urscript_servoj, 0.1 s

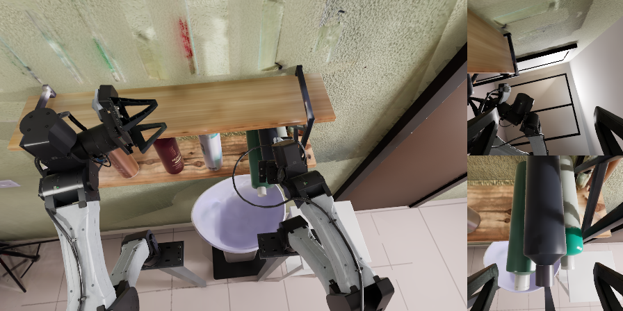R joints 15 39 42 -54 11 11, 208 -207 171, 65 -2 -76, -1 -100 2, 97. L joints 9 49 73 -21 75 -79, 190 98 475, 41 -91 1, -21 -8 97, 97. Camera -159 -43 884, 51 -3 -86, -9 -100 -2
servoj([0.2639, 0.6801, 0.7339, -0.9421, 0.1893, 0.1988]) # right
rq_move(3) # right
servoj([0.1649, 0.8570, 1.2727, -0.3749, 1.3176, -1.3766]) # left
rq_move(3) # left

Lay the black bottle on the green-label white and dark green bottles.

halt
